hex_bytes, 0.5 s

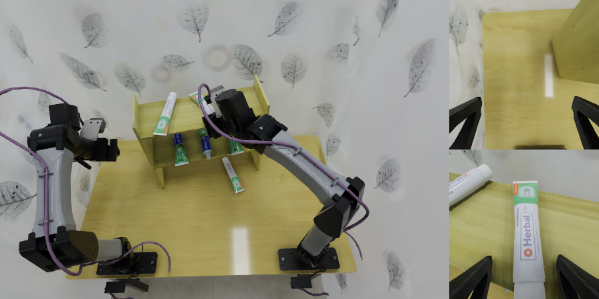R -45 588 537, -45 52 73, 85 1 52, 60. L -406 662 456, -1 89 46, 100 1 0, 90. Camera 959, -2 82 57, 100 2 0

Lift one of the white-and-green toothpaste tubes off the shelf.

80080D8018017F6805548800800800800800800000
